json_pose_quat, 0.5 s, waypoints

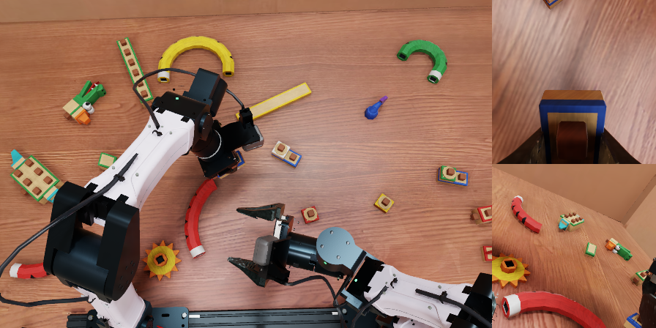R 152 44 159, 29 95 -14, 87 -20 45, 91. L 313 63 100, -2 -33 -94, -92 -36 14, 31. Camera 19 24 908, 34 1 -94, -2 -100 -1
{"right": {"position": [0.152, 0.044, 0.159], "rotation": [0.257, -0.485, -0.580, -0.602], "gripper": 0.091}, "left": {"position": [0.313, 0.063, 0.100], "rotation": [0.146, 0.819, -0.548, 0.086], "gripper": 0.031}}

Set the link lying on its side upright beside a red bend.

{"right": {"position": [0.155, 0.044, 0.153], "rotation": [0.255, -0.495, -0.583, -0.592]}, "left": {"position": [0.337, 0.040, 0.072], "rotation": [0.018, 0.733, -0.679, 0.029], "gripper": 0.000}}
